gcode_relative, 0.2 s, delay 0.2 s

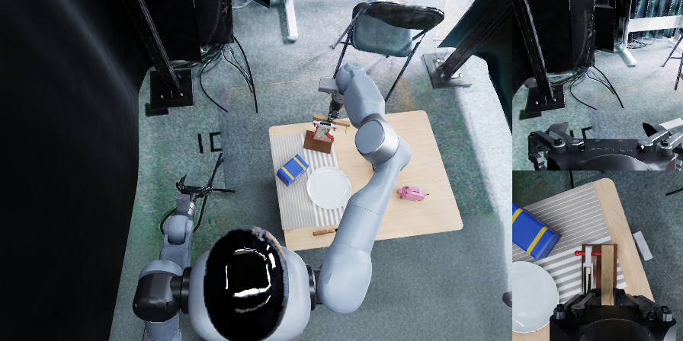R 636 -342 217, -1 1 -100, 97 -25 -1, 16. L 431 211 118, 82 -12 -56, -15 -99 -1, 103. Camera 33 -9 1393, 31 -2 -95, -2 -100 1

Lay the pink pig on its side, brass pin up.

T1 G91 G1 X0.4 Y11.9 Z6.3 A-0.3 B0.3 C2.7 S0.0
